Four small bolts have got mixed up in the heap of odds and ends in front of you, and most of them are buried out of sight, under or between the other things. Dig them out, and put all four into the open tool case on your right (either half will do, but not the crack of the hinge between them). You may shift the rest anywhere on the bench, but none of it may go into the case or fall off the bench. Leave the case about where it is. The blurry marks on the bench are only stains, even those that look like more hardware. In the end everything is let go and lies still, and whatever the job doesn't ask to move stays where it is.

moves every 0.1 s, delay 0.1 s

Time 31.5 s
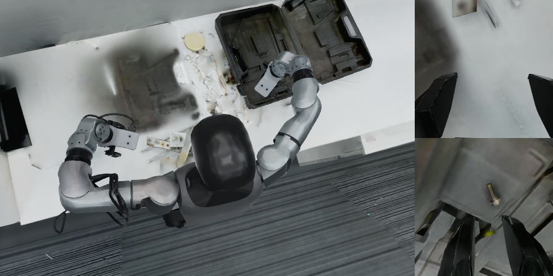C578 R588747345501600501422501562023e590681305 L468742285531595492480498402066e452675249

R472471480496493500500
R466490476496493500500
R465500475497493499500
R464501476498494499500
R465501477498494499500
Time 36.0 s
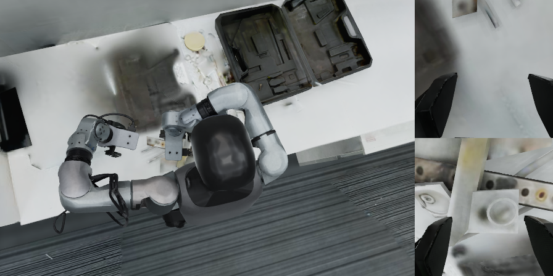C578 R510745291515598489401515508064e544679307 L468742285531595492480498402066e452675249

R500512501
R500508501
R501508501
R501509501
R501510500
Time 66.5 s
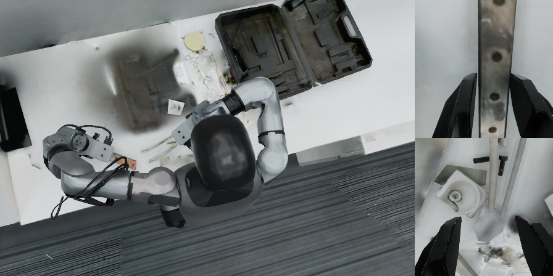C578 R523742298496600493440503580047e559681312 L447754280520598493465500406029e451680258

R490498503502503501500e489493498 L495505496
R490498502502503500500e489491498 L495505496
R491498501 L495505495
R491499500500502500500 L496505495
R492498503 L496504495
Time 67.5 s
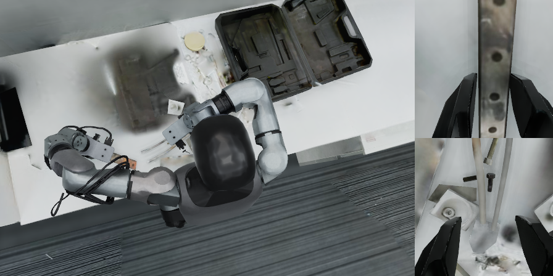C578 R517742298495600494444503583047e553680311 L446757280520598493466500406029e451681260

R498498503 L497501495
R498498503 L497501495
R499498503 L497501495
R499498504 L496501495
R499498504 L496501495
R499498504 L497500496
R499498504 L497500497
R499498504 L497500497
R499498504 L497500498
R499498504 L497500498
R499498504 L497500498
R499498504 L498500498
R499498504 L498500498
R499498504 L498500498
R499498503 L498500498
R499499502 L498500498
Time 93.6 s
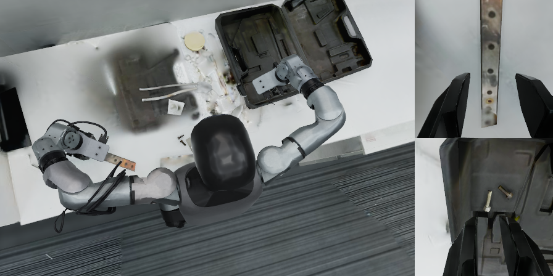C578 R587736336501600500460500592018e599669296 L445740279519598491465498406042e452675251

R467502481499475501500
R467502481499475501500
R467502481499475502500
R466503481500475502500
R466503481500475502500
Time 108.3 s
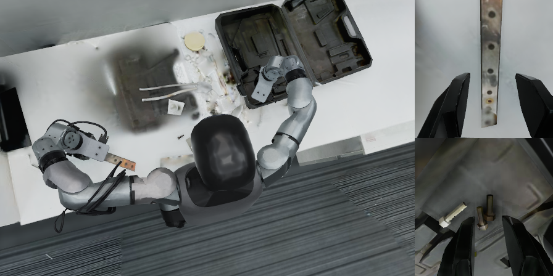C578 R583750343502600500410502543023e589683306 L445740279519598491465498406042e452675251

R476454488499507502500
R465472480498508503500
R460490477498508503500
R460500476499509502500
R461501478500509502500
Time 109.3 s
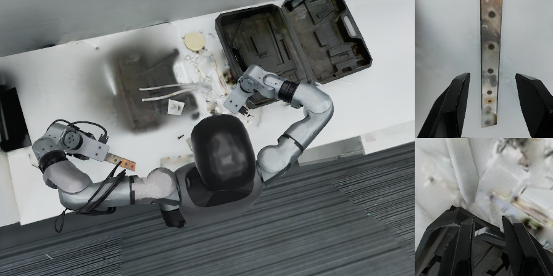C578 R558739325500600496423503564023e593674302 L445740279519598491465498406042e452675251

R463501479501510502500
R464501480501510502500e479515514
R465501481501510502500e475518514
R464501481502510502500
R464500481502511502500
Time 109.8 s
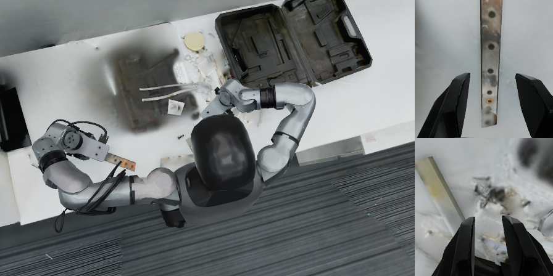C578 R542741315499600494432503573023e583679308 L445740279519598491465498406042e452675251

R465501480502511502500
R466501481501512502500
R467501482501511502500
R469501484501511502500
R477500490502509502500
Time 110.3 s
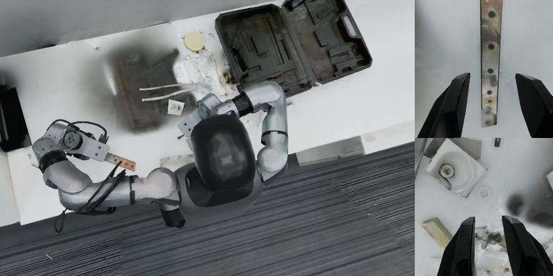C578 R527743304498600494442504581023e566687312 L445740279519598491465498406042e452675251

R481500493502508502500
R482499494501506503500
R482499492500505503500
R485499494500505503500
R488499492499503502500
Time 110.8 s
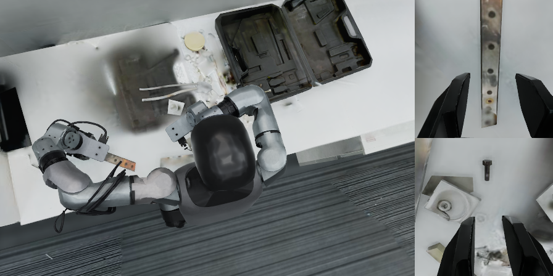C578 R520743300496600496450501586023e556691310 L445740279519598491465498406042e452675251

R489499492499502502500
R489499494500502502500
R489498495
R489498495500502502500
R489498496500502502500
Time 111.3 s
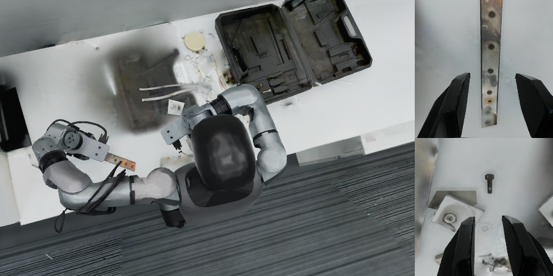C578 R517744297497600496453502588023e552689310 L445740279519598491465498406042e452675251

R492498497
R494498499
R495497500
R495497500500499503500
R495497500500499503500
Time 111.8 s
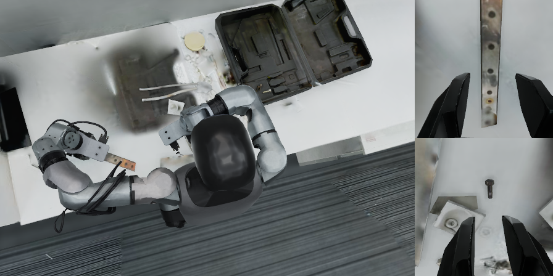C578 R516744297497600496455503589023e550688309 L445740279519598491465498406042e452675251

R494497499501499503500
R495498499
R496498499
R495497500
R495497500
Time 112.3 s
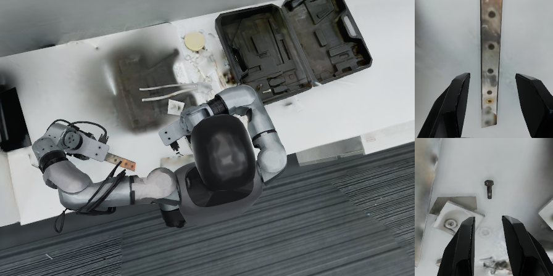C578 R516744297496600496454502589023e550688309 L445740279519598491465498406042e452675251

R495497500
R495498499
R495498499
R491509498500498502500
R488518497499497502500
R487523497500496502500
R491521499500498502500
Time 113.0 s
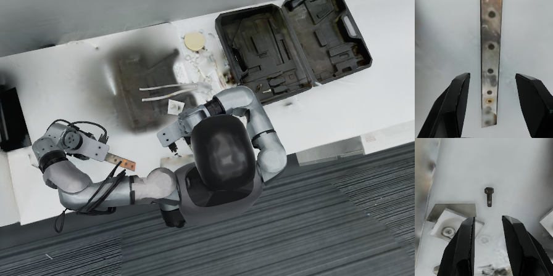C578 R514748296497600496453502588023e549689308 L445740279519598491465498406042e452675251

R493517499e497502498
R495514500e498499499
R496511498
R496508497
R495506498
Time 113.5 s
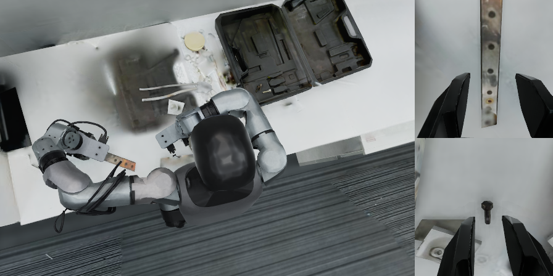C578 R513755296497600496452502588023e547690307 L445740279519598491465498406042e452675251

R496507498
R496508498
R495507499
R495504499501498502500
R495502498501498503500
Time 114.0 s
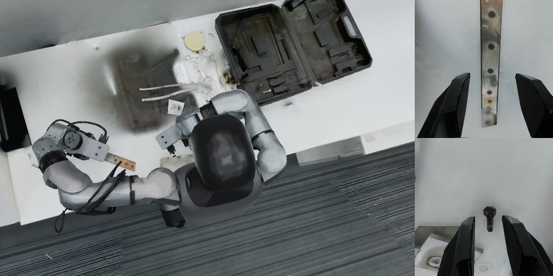C578 R513758296497600495452503588023e547691307 L445740279519598491465498406042e452675251

R495502498500498503500
R495502498500499503500e499499500
R495502499
R496502498
R496502498
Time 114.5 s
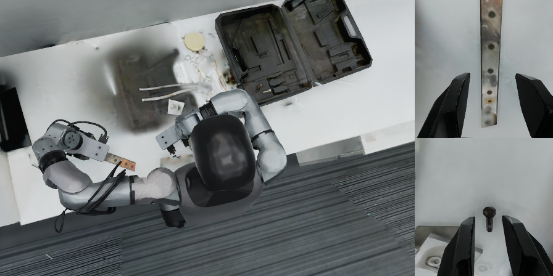C578 R513758296497600495451502587023e547691307 L445740279519598491465498406042e452675251

R496502498
R496502498
R496502498
R496502498
R496502498
R496502498
R496502498500499502477
R496502498500499502477
R498502496499499501491
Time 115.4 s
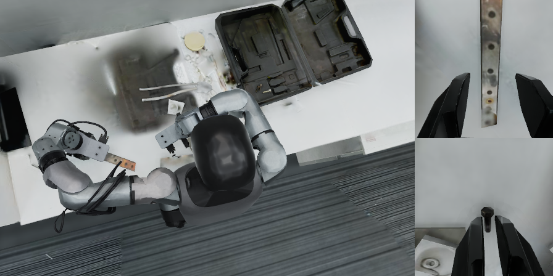C578 R513758297495600497452500588010e547690307 L445740279519598491465498406042e452675251

R498502496
R498502496
R498502496
R498502495
R498502495
R498502496
R498502495
R498502495
R498502496
R498502495
R498502495
R498502496
R498502495
R498502495
R498502496
R498502495
R498488496
R498474496
R507458501499497501496
R515452507499496501496
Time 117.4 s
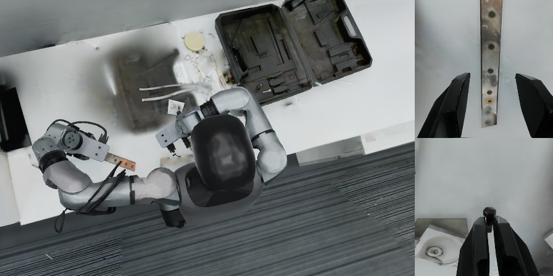C578 R513753297496600497452501587005e548687308 L445740279519598491465498406042e452675251

R525463511500495500496
R527477510499494501496
R529486512499494501496e534475504
R529489516500494501496e535476501
R529491516500493501496
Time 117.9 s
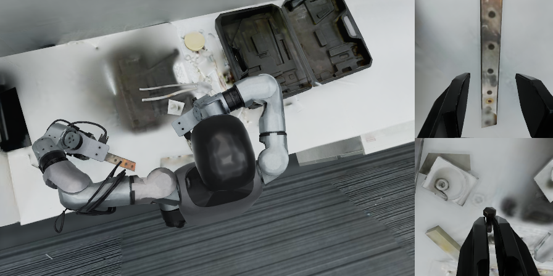C578 R526740305498600497449501586005e561674312 L445740279519598491465498406042e452675251

R530493516500493500496
R517495510500494501496
R517496511501494501496
R522495515501494501496
R530493521502495500496
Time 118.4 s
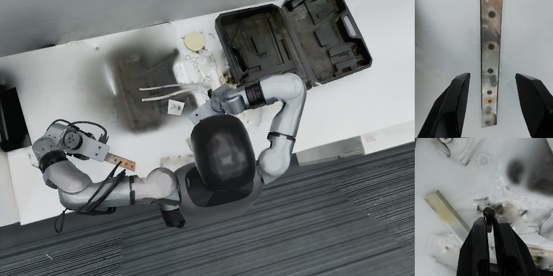C578 R539737311498600496446502584005e575667310 L445740279519598491465498406042e452675251

R531495520501493500496
R531497520501493500496
R532498522502493499496
R519499515502494499496
R520500515502495499496
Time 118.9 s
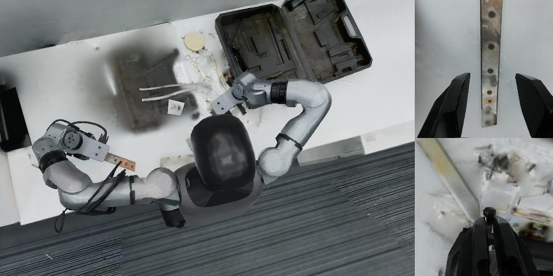C578 R554735320499600497443502582005e588664304 L445740279519598491465498406042e452675251

R525500518502495500496
R533500523502495500496
R534503523501494499496
R534505523501494498496
R534506522501495498496
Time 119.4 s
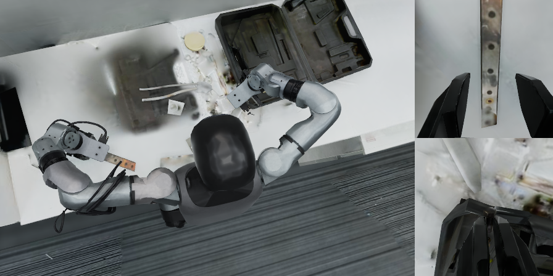C578 R566736328499600498439501579005e594665300 L445740279519598491465498406042e452675251

R527516518502495499496e504514501
R518523513502496499496e501517504
R509524511503496500496
R504517512504497501496
R503511509502498501496
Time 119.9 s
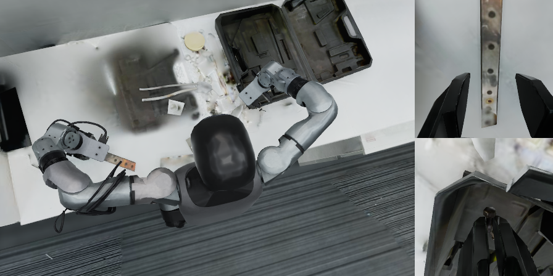C578 R576744333502600498436503577005e595671300 L445740279519598491465498406042e452675251

R501510506
R500511504
R501511502
R501509502
R501509502
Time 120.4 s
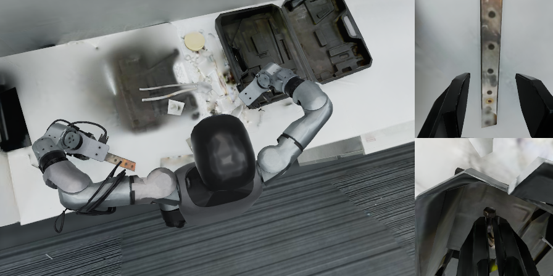C578 R577749335501600499435502576005e594674302 L445740279519598491465498406042e452675251

R501509502
R501509502
R501507502
R500504501
R501502501
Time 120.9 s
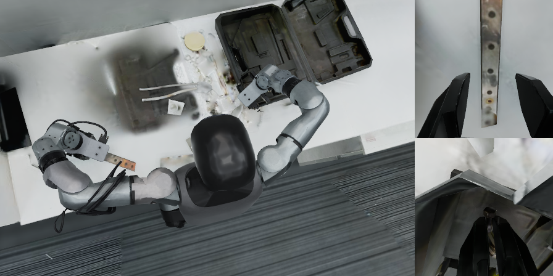C578 R577753335501600499435501576005e593676303 L445740279519598491465498406042e452675251

hold
hold
hold
hold
hold
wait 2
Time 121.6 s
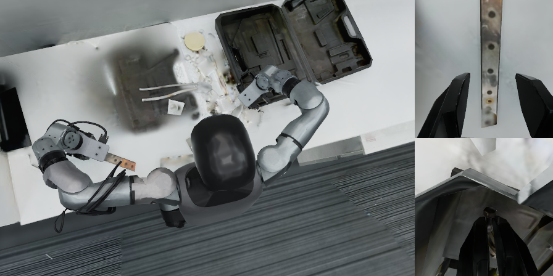C578 R578753335502600499435502576005e593676303 L445740279519598491465498406042e452675251

R499500501501500500514
R499499501501500500514
R499500500500500500510
hold
hold
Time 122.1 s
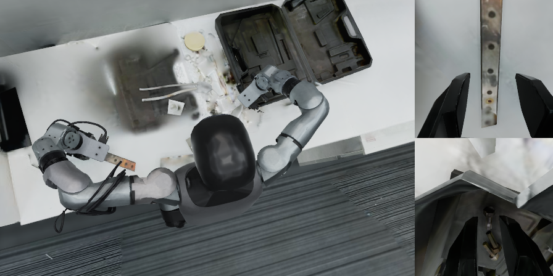C578 R577753335501600499434501575018e593676303 L445740279519598491465498406042e452675251

hold
R500486500
R500473500
R498460499
R496454498
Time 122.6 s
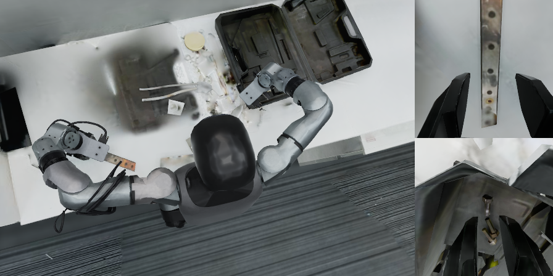C578 R578747336502600501434501576018e594673302 L445740279519598491465498406042e452675251

R496452498
R495453497
R496471497
R496487497
R497497498
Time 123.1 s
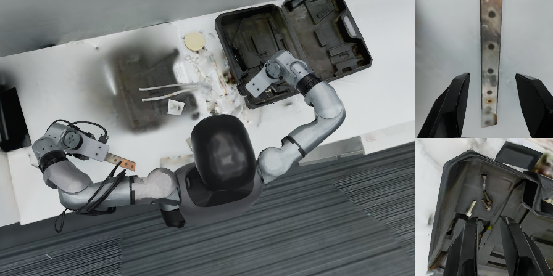C578 R578729336502600501435501576018e597666297 L445740279519598491465498406042e452675251

R497498499
R497498500
R497498500
R498498500
R498498500
R498498501
R497498501
R497498501
R497498500
R497498501
R497498501
R497498501
R497498501
R497498501
R497498501
R497498501
R498499500
hold
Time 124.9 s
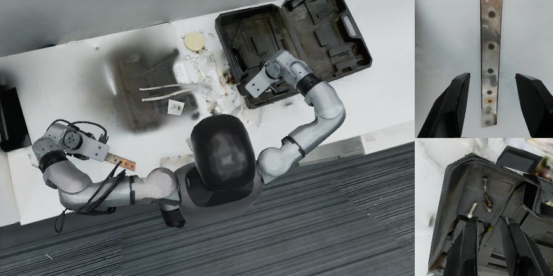C578 R577729336502600500435501576018e597666297 L445740279519598491465498406042e452675251

hold
hold
hold
hold
hold
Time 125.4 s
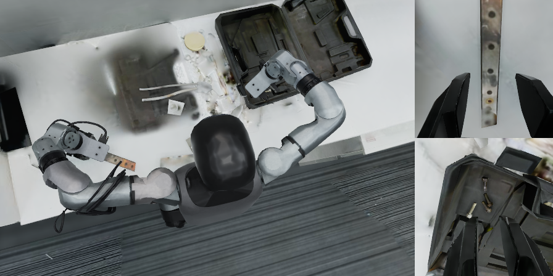C578 R577729335501600500434501575018e597666297 L445740279519598491465498406042e452675251

done
